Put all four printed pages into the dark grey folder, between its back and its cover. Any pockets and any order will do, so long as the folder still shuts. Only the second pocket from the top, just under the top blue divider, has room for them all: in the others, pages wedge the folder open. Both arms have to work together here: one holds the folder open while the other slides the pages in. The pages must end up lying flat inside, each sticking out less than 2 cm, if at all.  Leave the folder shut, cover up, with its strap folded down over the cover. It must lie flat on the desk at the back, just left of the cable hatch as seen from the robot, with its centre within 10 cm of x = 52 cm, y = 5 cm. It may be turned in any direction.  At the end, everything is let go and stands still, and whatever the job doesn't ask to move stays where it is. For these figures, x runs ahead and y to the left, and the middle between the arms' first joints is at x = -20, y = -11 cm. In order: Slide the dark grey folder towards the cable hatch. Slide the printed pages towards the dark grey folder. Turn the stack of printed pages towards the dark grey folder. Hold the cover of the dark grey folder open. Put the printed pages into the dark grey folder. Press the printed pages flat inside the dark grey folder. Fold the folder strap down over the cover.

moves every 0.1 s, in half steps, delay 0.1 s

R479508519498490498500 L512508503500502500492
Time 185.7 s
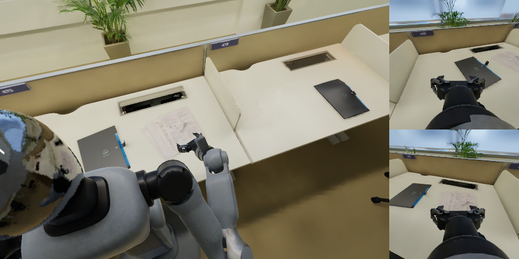C558 R493716376453557567581496559102e539678239 L332717320491557582600502509102e383670180

R456516538496478498500 L524514503500504500493
R448516547498474498500 L528518503498504500495e483474489
R449518550496474496500e576506614 L528518503498504500491e475470487
R448520547496474496500e578494622 L534516504498508500492
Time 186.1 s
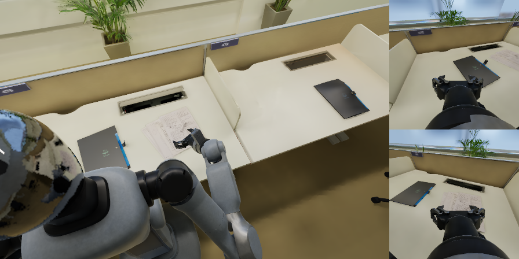C558 R484719383445559559572497570102e548681253 L336720320492558581600503508094e382668179

R452520548496474496500 L534514506500508498494
R454522548496474494500 L536516508500506500491
R455522552496472492500 L536522506498506500493e482486495
R466518542496478494500e540470614 L530516504498506498495e478484495
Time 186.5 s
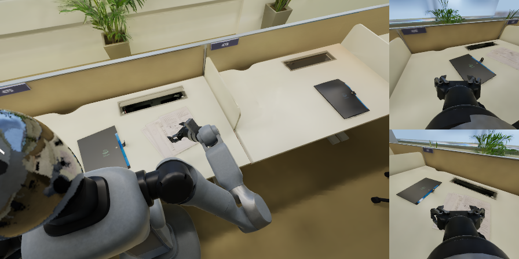C558 R474723393437563546557496582102e560680278 L342724321496558581600502503083e380665178

R472520547496476492500e538454622 L534516504498506500491
R473530551495470486500 L540522506498506500492
R485528559497470482500 L548524508500508498487
R497528558499472480500 L546522510500508500491
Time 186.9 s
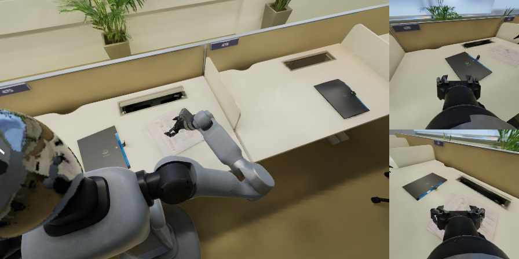C558 R467727401434569531539496592102e565674304 L349729322500560580600502499073e377664177

R509528555499474478494e489468604 L542526508498508500487e478498503
R519526551499474478494e483476591 L542528506498508500491e476498503
R536526548501476474492 L540530504498508500488
R544526544503478472495 L540532504498506498492
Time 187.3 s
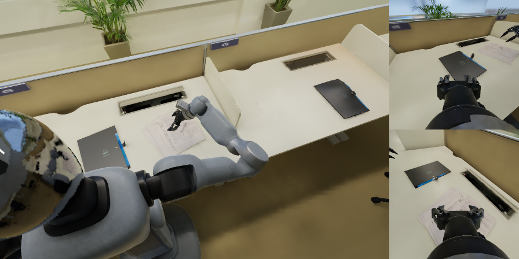C558 R469734411441579518518492598097e563669324 L359733324504560580600502493058e374664178

R546524538503478472494 L538532506498506500487
R550524537503478472500 L538532504498508500491
R552524537503478472494 L538532504498508498487
R552524535501480472495 L538532504496506500491
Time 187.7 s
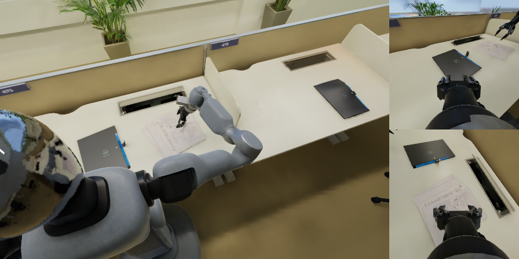C558 R480739418457590511499487599090e558667335 L367738325509561579599501488043e372666179

R552526535501480472493 L538532504496506500487
R552526535504478470500 L540532504498508500491
R552526533504478470494 L538534504498508500488
R550526533503478472500e480480539 L540534504496506500492
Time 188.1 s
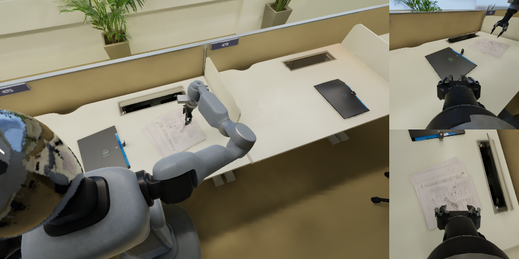C558 R492745425477597508480487597082e554666343 L376744326513562577598501482029e371670181

R552526533501478472494e480478537 L538532504496506500487
R558526535504478470500 L540532504498508498491
R529514519501488482500 L522522501498504500494
R523514513501490486500 L518522501498504500493
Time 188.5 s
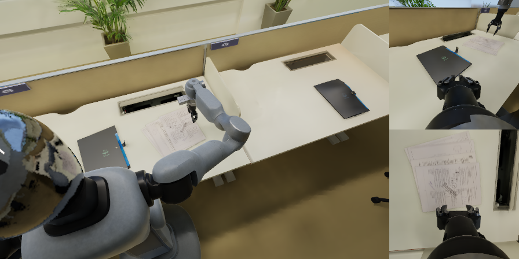C558 R503750431495600508463491592076e549663349 L384749328517563576597500478015e370673184

R533516522503486482500 L522522503498504500494e488512509
R533518520501488482500e487484521 L524522501
R513510511501494490500e493480518 L512516499
R515504511500494492493 L510514499498502500492
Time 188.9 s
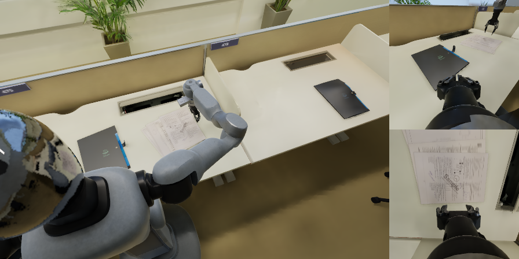C558 R508753435506599509454495589076e547662352 L388752328519563575597500475008e368675185

R519506511501492490493 L510514501498504500492
R517508511501494490495 L510514501
R510508506500494492500 L508514498
R510506506500496494500e497484510 L508514498
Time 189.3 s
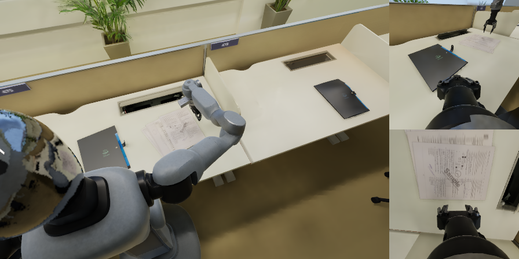C558 R512754437512599510450497587069e546661354 L390753329521563575596500474000e368676186

R508506506500496496500e499482510 L506512498
R514502507502496494500 L504510500498502502500
R516502507500496494500 L504510500
R512504505500496494500 L504510500
